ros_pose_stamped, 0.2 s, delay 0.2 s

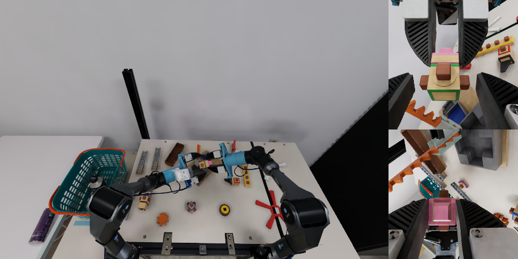R 352 -56 173, 23 77 -59, -72 -27 -64, 31. L 345 -19 164, 45 -88 -13, -72 -27 -64, 71. Camera -87 36 853, 70 -2 -71, 1 -100 3
right_pose: {position: {x: 0.3518, y: -0.0565, z: 0.1731}, orientation: {x: -0.794, y: 0.405, z: 0.081, w: 0.446}}
right_gripper: {position: 0.0309}
left_pose: {position: {x: 0.3454, y: -0.0192, z: 0.1643}, orientation: {x: 0.466, y: -0.589, z: 0.648, w: 0.129}}
left_gripper: {position: 0.0711}

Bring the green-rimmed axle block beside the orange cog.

right_pose: {position: {x: 0.3518, y: -0.0565, z: 0.1731}, orientation: {x: -0.794, y: 0.406, z: 0.082, w: 0.446}}
right_gripper: {position: 0.0000}
left_pose: {position: {x: 0.3454, y: -0.0192, z: 0.1643}, orientation: {x: 0.467, y: -0.589, z: 0.647, w: 0.128}}
left_gripper: {position: 0.0153}
